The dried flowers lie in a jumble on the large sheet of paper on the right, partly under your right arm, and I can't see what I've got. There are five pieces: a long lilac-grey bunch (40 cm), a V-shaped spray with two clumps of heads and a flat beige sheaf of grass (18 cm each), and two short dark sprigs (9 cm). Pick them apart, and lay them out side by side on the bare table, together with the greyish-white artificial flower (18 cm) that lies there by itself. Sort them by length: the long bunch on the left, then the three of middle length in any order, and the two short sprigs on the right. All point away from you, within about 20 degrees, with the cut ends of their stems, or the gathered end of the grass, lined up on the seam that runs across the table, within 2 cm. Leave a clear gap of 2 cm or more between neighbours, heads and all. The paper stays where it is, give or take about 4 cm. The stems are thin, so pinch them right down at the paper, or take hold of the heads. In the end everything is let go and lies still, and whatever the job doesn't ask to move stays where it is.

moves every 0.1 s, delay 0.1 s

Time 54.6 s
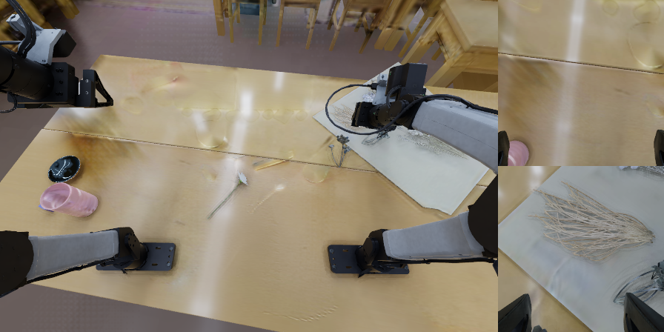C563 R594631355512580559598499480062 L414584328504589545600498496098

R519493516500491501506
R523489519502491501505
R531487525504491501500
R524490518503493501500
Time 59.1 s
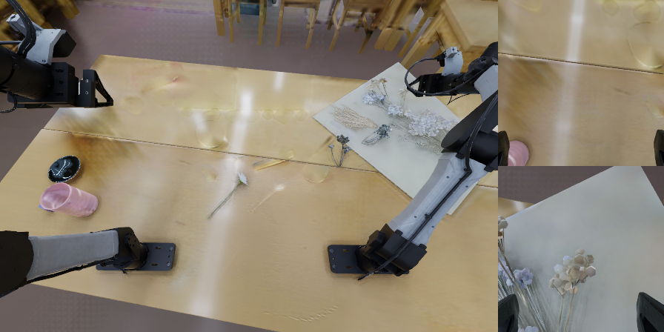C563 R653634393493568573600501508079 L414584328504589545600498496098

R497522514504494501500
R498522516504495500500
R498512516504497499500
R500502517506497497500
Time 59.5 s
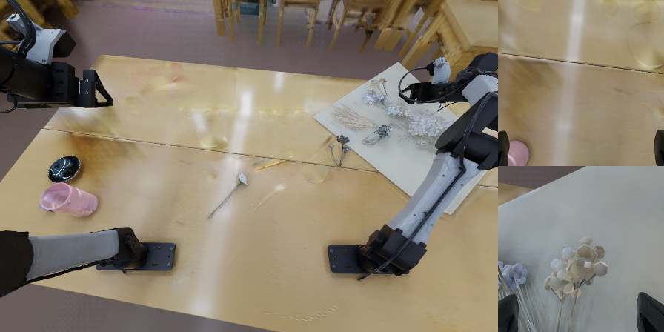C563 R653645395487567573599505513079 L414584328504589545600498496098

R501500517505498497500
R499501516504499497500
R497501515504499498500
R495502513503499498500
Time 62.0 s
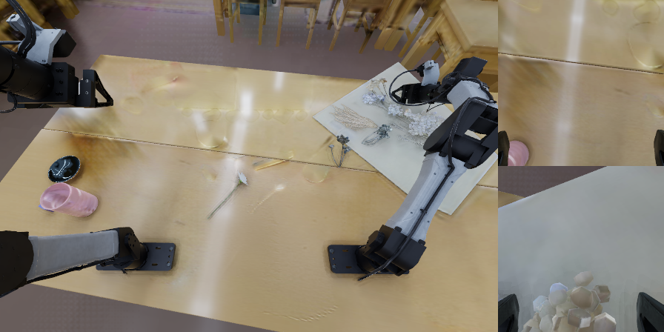C563 R652650402488564576599501515079 L414584328504589545600498496098

R501500499500500501460
R500500499500500501460
R499500499499500501461
R499500499499500501470
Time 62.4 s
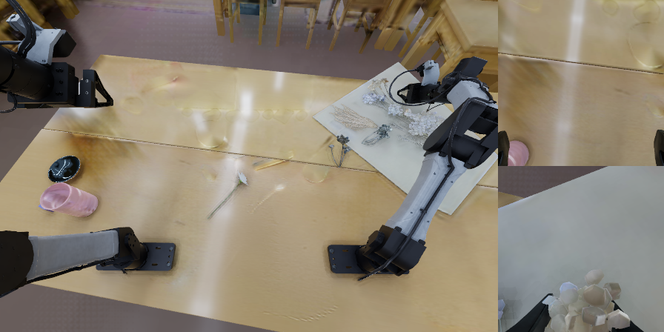C563 R652650402488564576599501515027 L414584328504589545600498496098

R499501499499500500474
R499501499499500500474
R499501499499500500474
R500501498
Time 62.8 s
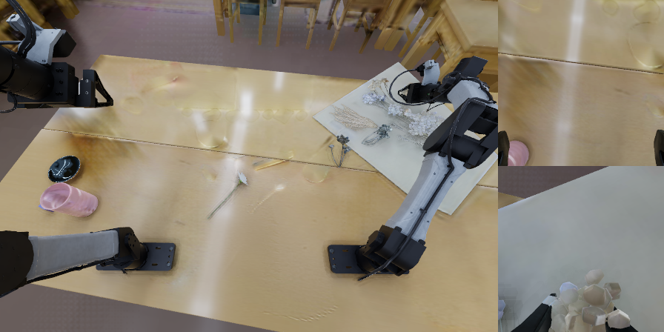C563 R652650402488564576599501515027 L414584328504589545600498496098

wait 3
R504497500503500499490
R509493500505500497490
R511488500506500497490
R513484498506500497490
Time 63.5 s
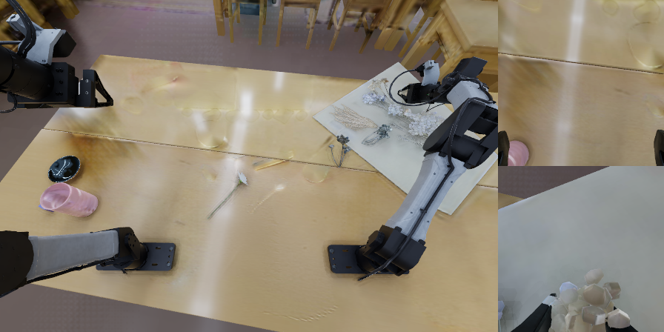C563 R652650403488563577599501515027 L414584328504589545600498496098

R515477497506500496490
R516472496505500496490
R512472498505499497490
R507472500505498497490
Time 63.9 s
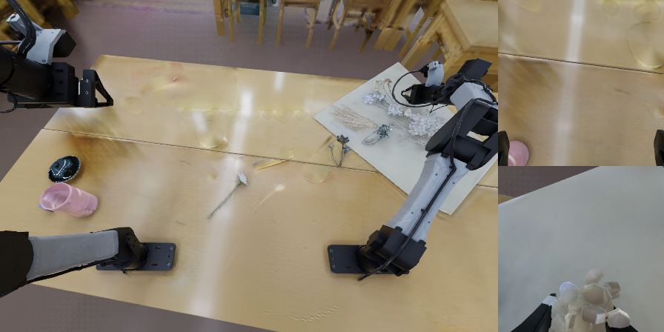C563 R656649401490562577599500513027 L414584328504589545600498496098

R503476502505498497490
R500481502504498498490
R499482502504498499490
R499482502504498499490
R500483501503498499490
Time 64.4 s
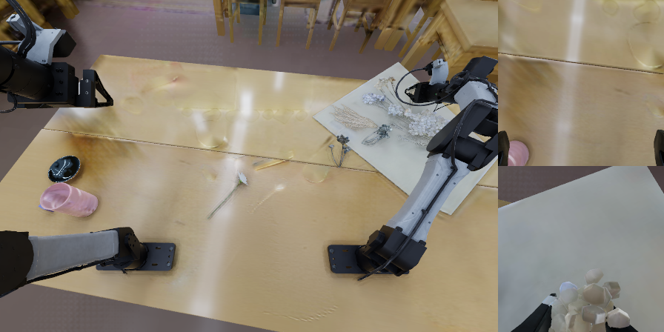C563 R657647401490562578599499513027 L414584328504589545600498496098

R501483501503499498490
R501484501503499498490
R502486501503500498490
R502488501
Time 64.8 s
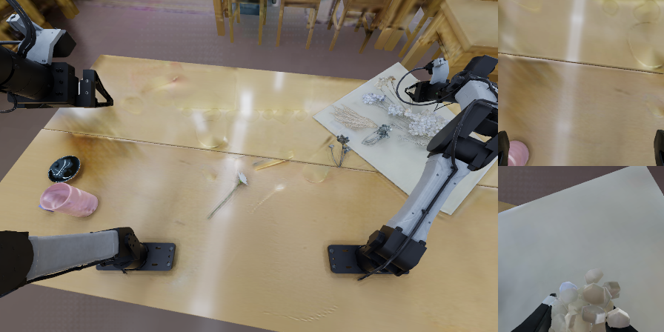C563 R657644402489560579599498515027 L414584328504589545600498496098

R502493501
hold
R500507499
R500508499
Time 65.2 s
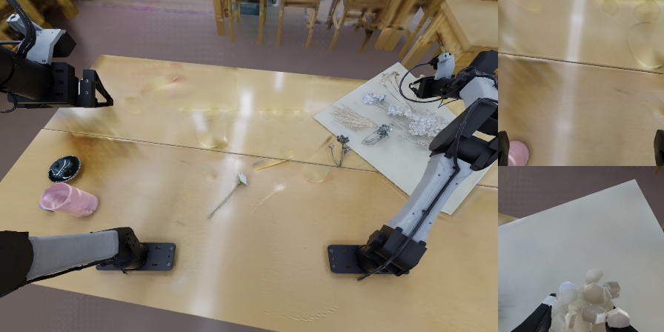C563 R657641402490558581599496515027 L414584328504589545600498496098

R500508499
R500504500
R500504500
R500504500
R500504500
R500504500
R500504500
R500489498501500499490
R499474497503500498490
R495461496503500498490
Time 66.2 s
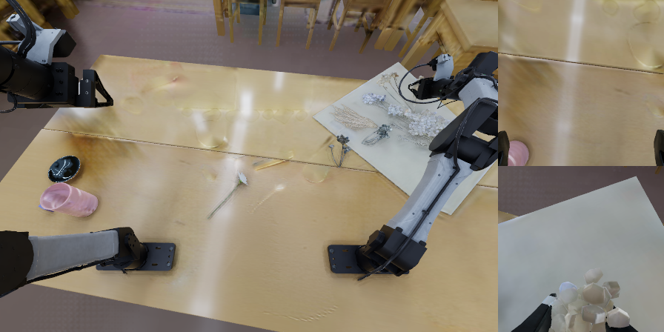C563 R657642401490559580599497515027 L414584328504589545600498496098

R493445496504500498490
R480448496502502499490
R465462495499503501490
R457478494496505503490
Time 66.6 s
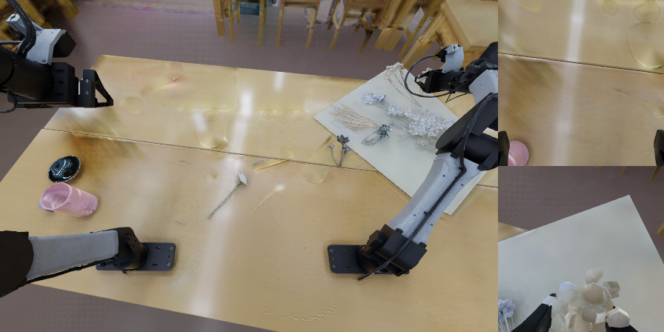C563 R654630398492558581599496513027 L414584328504589545600498496098

R450488500497505502490
R450493503499506500490
R453492502500507499490
R472488503502507498490
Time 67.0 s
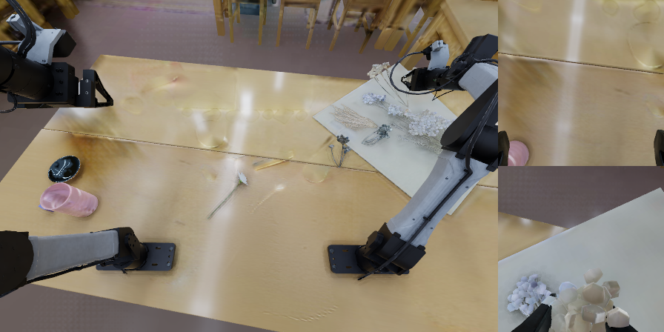C563 R636631397491563577599500511027 L414584328504589545600498496098

R475483504504507498490
R473483503504507498490
R463486500502508498490
R469485503503506498490
